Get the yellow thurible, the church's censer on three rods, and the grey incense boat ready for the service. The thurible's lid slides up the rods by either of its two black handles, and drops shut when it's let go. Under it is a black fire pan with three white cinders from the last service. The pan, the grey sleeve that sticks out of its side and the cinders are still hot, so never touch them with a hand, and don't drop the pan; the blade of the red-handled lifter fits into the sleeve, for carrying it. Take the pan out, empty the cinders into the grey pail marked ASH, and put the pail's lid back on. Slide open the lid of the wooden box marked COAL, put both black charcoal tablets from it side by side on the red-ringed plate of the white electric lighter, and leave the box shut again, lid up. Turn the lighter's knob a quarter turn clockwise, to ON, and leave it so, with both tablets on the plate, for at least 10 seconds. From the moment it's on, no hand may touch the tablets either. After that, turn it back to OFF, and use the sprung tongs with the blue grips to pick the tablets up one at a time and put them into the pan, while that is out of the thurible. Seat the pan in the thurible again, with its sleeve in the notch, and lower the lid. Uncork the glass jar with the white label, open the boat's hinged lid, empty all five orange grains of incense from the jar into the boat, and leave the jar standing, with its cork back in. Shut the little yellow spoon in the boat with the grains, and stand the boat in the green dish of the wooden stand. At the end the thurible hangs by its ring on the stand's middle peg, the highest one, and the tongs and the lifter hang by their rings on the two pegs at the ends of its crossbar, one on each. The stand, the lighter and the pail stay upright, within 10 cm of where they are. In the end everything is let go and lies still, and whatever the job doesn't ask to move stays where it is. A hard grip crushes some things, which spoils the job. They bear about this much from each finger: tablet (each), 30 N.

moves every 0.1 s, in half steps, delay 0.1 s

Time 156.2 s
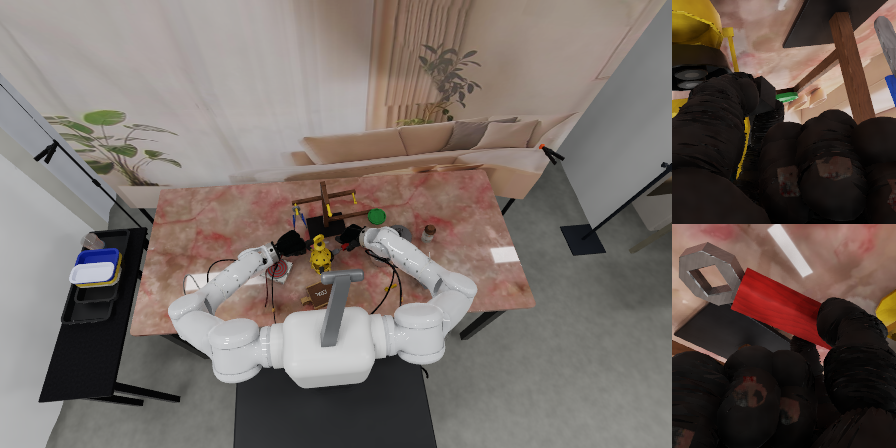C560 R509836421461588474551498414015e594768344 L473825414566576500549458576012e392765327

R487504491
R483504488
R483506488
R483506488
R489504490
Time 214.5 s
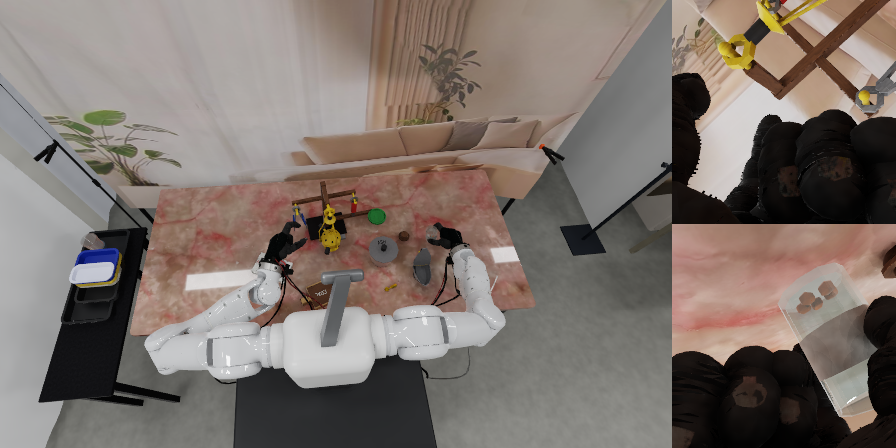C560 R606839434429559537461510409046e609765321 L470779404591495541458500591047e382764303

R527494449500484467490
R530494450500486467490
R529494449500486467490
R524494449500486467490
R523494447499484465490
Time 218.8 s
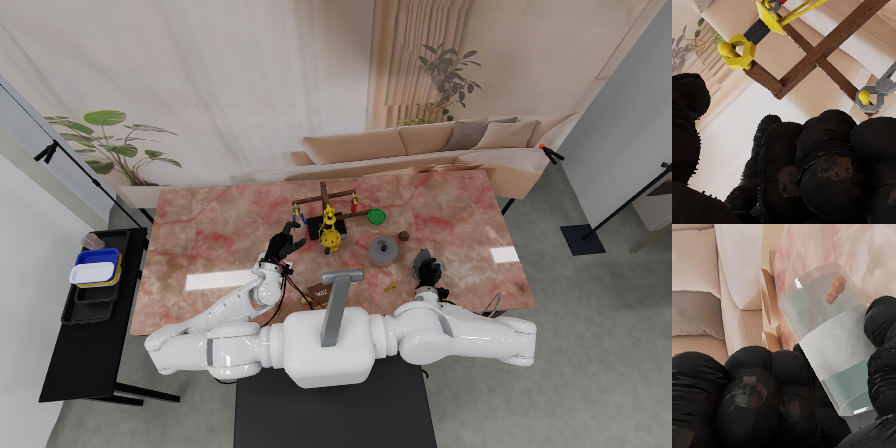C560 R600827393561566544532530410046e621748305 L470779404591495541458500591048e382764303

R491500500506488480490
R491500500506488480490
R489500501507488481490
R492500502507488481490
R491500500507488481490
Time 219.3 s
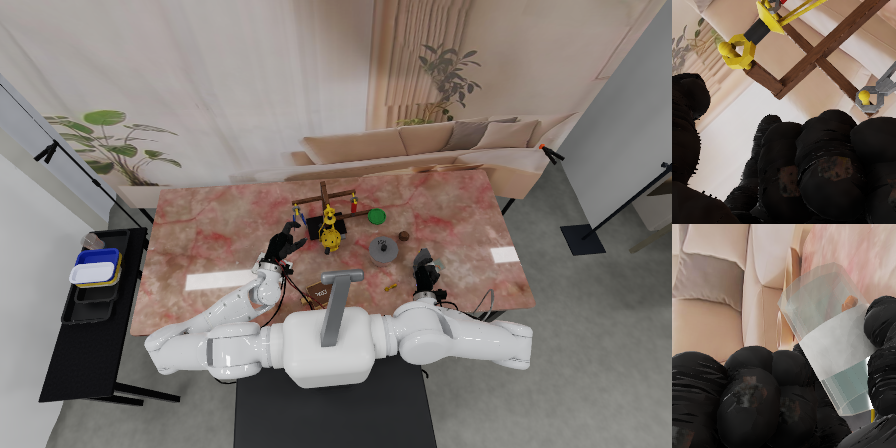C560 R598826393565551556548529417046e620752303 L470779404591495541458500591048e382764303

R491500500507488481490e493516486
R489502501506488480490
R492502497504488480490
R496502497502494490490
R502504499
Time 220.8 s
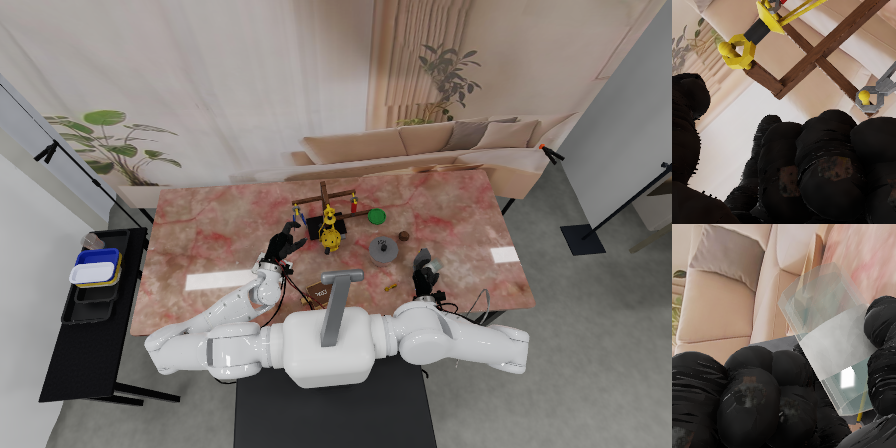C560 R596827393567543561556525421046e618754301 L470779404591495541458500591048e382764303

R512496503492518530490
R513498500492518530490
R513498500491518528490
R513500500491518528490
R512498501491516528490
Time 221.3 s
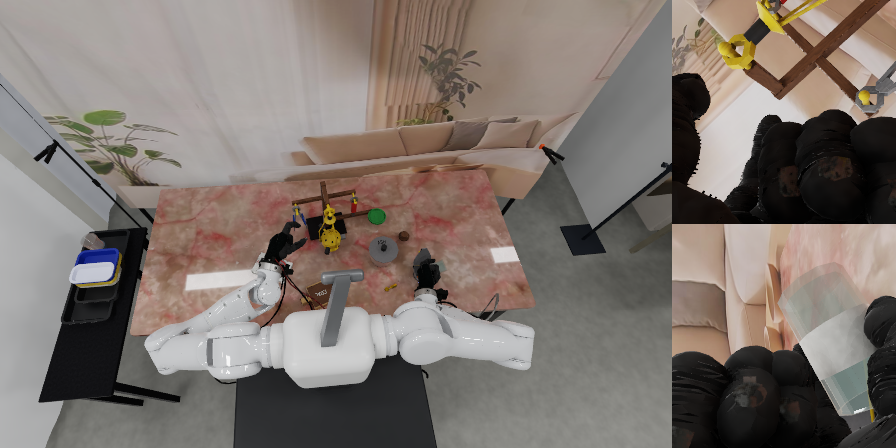C560 R600828393562565544532530410045e621749303 L470779404591495541458500591048e382764303

R512498501491512528490
R513496505492508530490
R514496507490502531490
R515494508492496530490
R517492512492492530490
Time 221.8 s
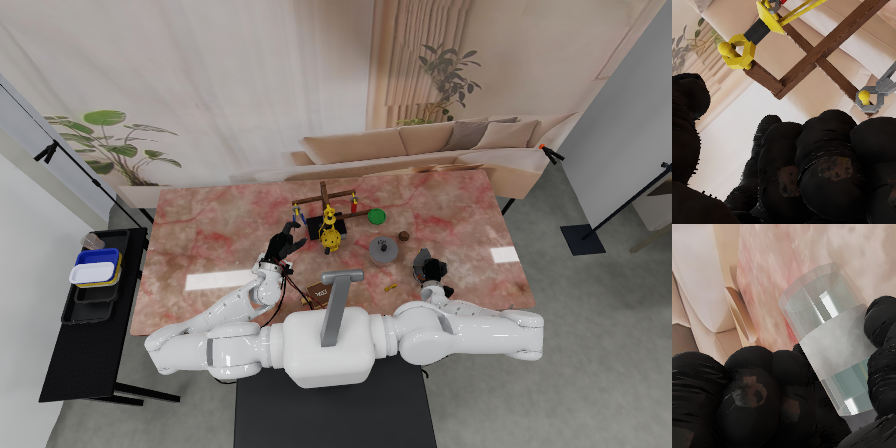C560 R603830393542585532515528405045e623738308 L470779404591495541458500591048e382764303

R519494513492488530490
R522492514494486529490
R523494511493486528490
R527498514491490528490
R529498519494492529490
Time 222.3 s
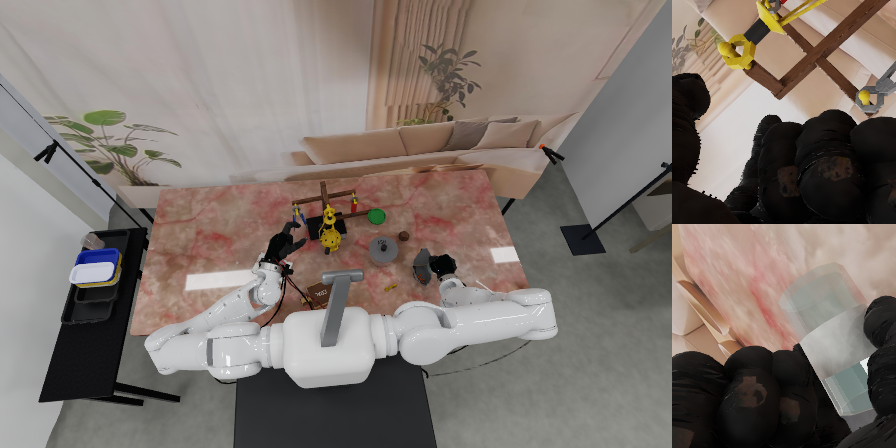C560 R606830395510596527515526404045e624722316 L470779404591495541458500591048e382764303

R533496528497496530490
R537500531498502532490
R535502541498508532490
R534504548498510534490
R526500559501514535490
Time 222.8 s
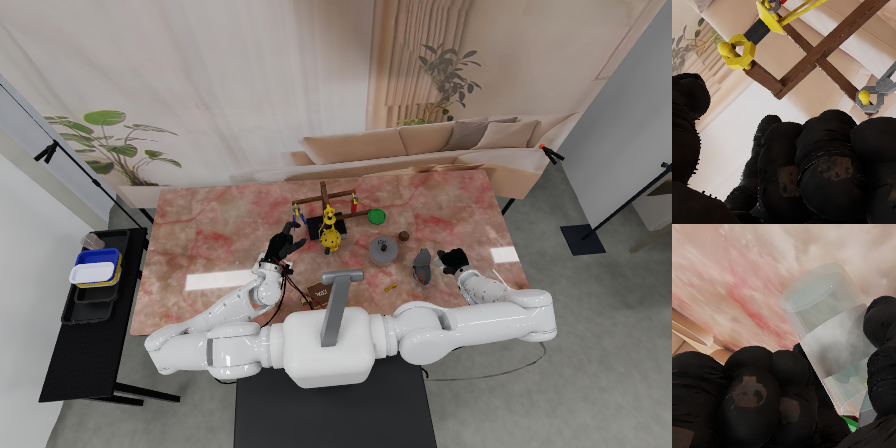C560 R613831402480595522507524403045e624725315 L470779404591495541458500591048e382764303

R520502566502518532490
R505502571503518534490
R496500575502518537490
R487500575501518535490
R483498577503518534490
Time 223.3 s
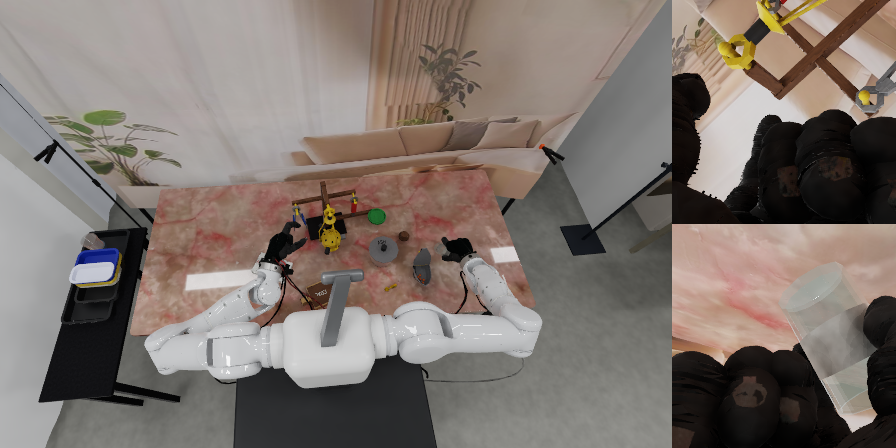C560 R615833416456586525487521403045e622745311 L470779404591495541458500591048e382764303

R477500573502518537490e461584521
R474504570502518537490
R473506564502518537490
R471508556502518537490
R474512548499518536490
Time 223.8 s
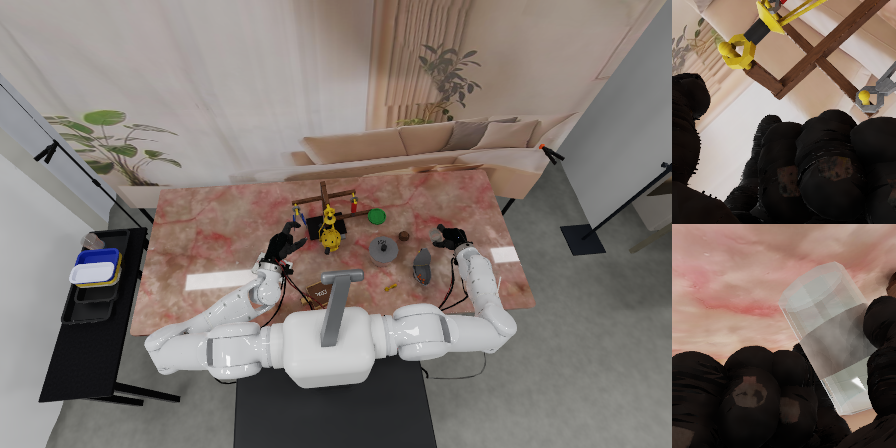C560 R609836432435569533467513407045e612763317 L470779404591495541458500591048e382764303

R475516541499516536490
R483518530500514533490
R490522520500514533490
R497526512500512522490
R499524507499506512490
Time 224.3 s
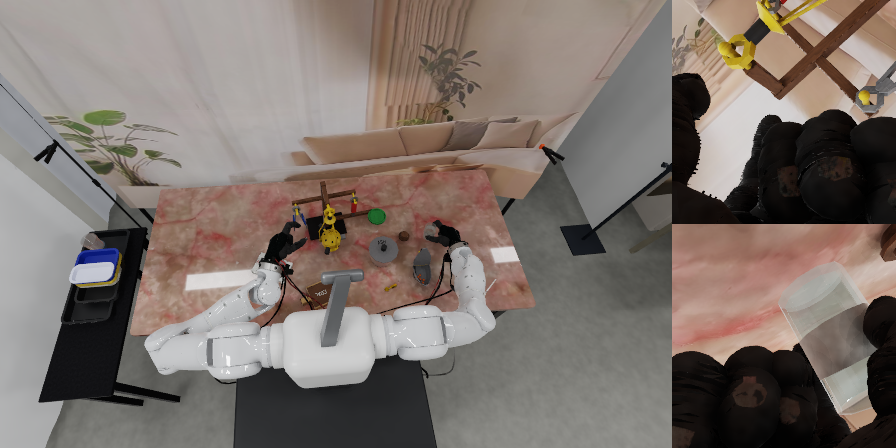C560 R605841439423548541453500412045e603772324 L470779404591495541458500591048e382764303

R499518503501504506490
R499510503
R498510501
R499510503
R501514502
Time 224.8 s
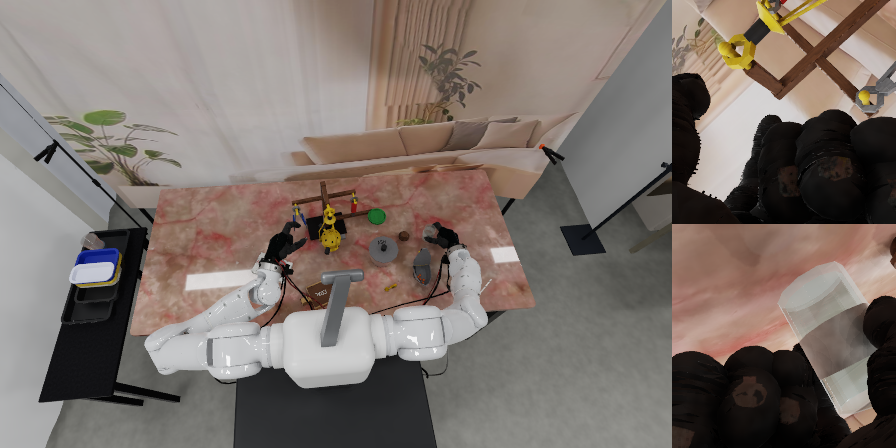C560 R604845439422545543451498413045e599774328 L470779404591495541458500591048e382764303

R498514501
R498510501
R498504501500500500524
R501500502500500500524
R501498502500500500513
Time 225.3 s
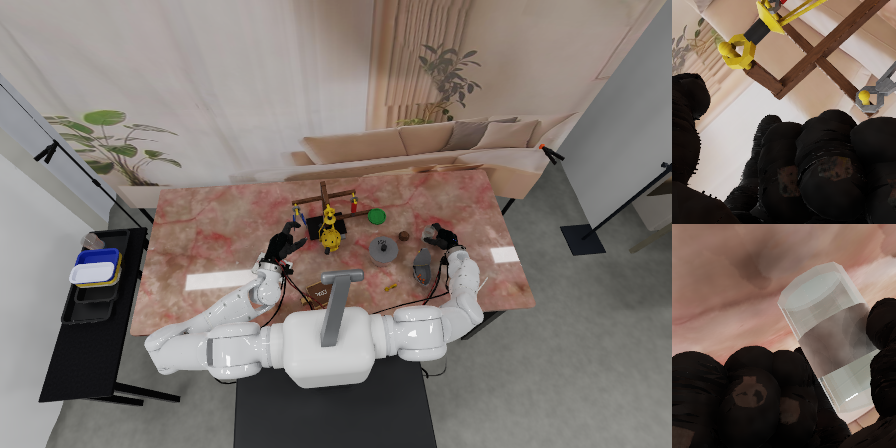C560 R604847440422545543451498413055e597775330 L470779404591495541458500591048e382764303

hold
hold
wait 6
R523488487
R545476474
R555466471494500492500
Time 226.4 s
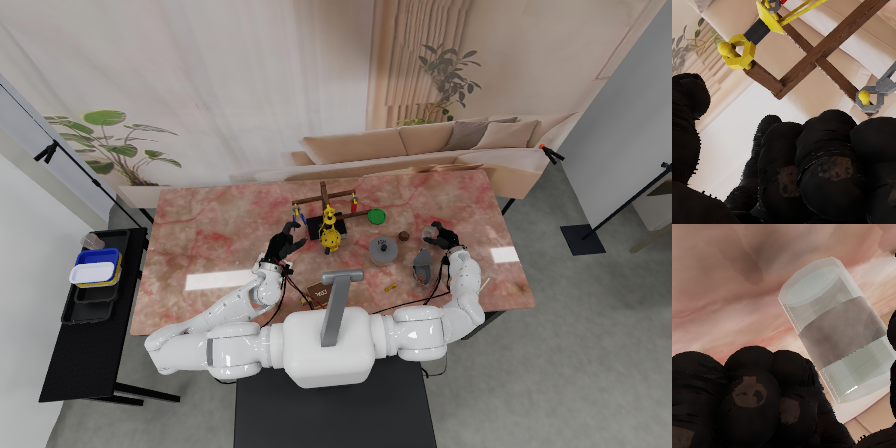C560 R606846438422545543451498413063e599774329 L470779404591495541458500591048e382764303

R550464474487500486500
R518452491484500481496
R493448503480500476500
R452444521481498474500
R435444531482498471500
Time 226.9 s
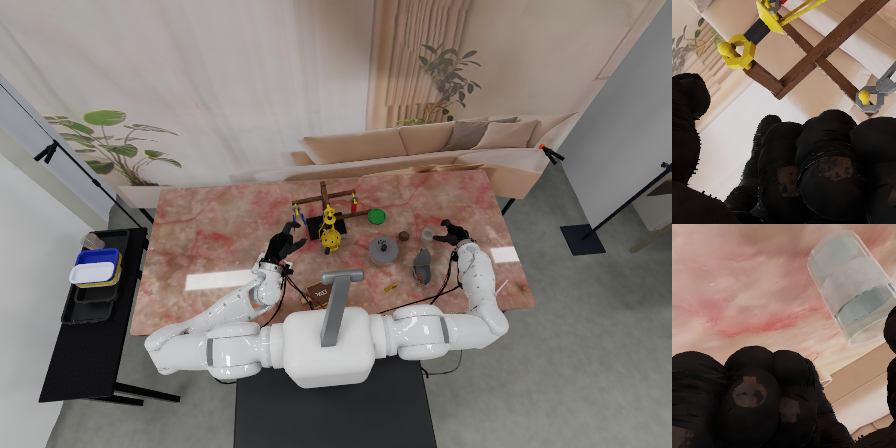C560 R612836436431562537448493415062e610766320 L470779404591495541458500591048e382764303

R421454533486496476495
R422462535491498480495
R431472531490500483500
R425482529490498483494
R421488529491498480494
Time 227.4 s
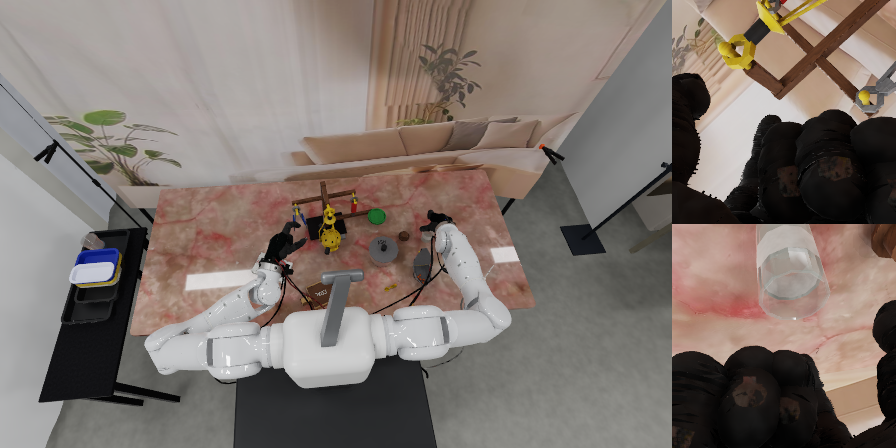C560 R597829442447581527445492417054e611763324 L470779404591495541458500591048e382764303

R427492524492500484500
R432508515493500481500
R439522507491500477500
R441524502492498484500
R462522498495500489500
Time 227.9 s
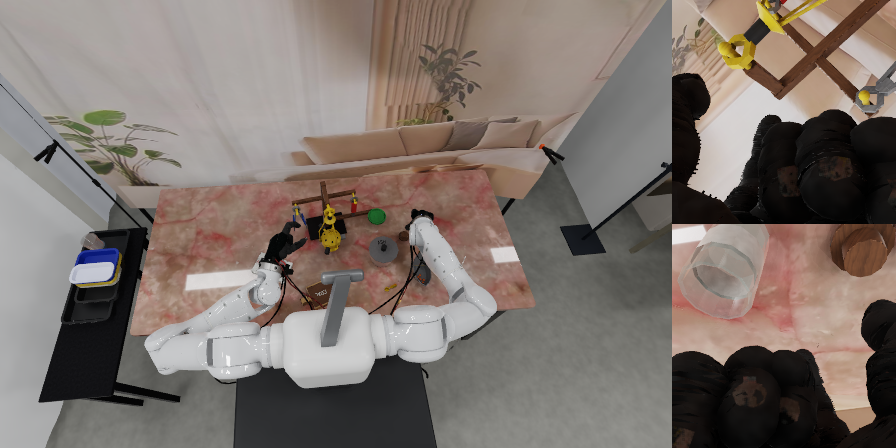C560 R583832444464591520443495418049e604766333 L470779404591495541458500591048e382764303

R480524492496500491500
R486524489497500493500
R489520492498500492500
R490516494499500494500
R491514495498500496500
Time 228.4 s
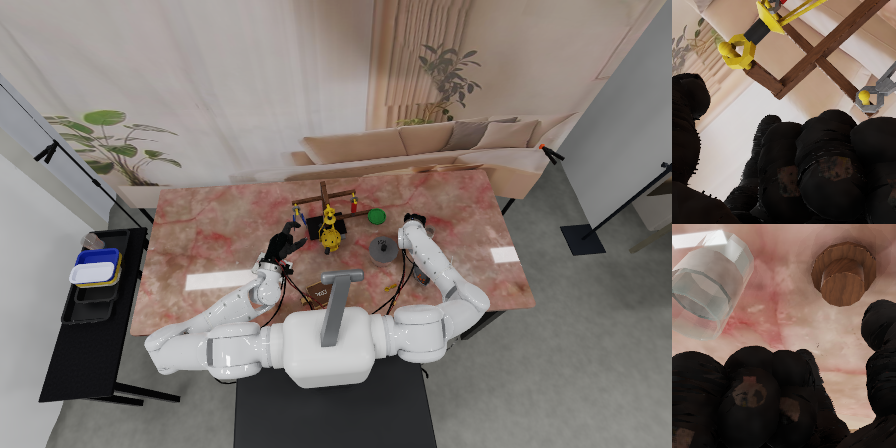C560 R579838442472594517442497418049e601768335 L470779404591495541458500591048e382764303

R494512496498500496500
R494512496498500496500
R492512497498500496500
R495508498
R496504500
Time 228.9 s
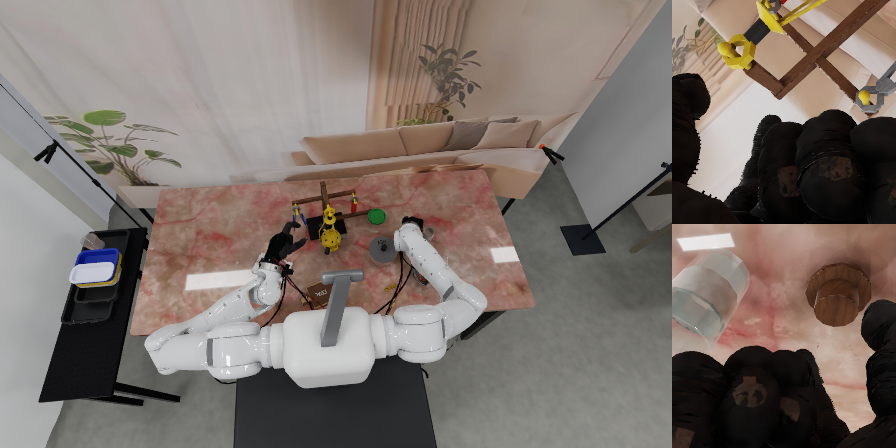C560 R578841441475596515442498418049e599769336 L470779404591495541458500591048e382764303

hold
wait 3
R499514503501502497500
R499530503
R496538500
R497538499
